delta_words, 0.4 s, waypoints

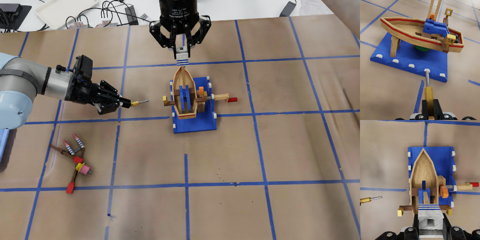R -16 416 376, 1 100 -8, 100 0 8, 31. L -200 577 323, 78 63 2, 24 -27 -93, 12. Camera 698, -5 91 41, 100 5 0

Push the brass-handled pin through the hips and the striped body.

R down 1 away 1 tipaway 0 close 30 L right 38 up 43 away 33 tipnear 8 cw 10 tipright 3 close 12
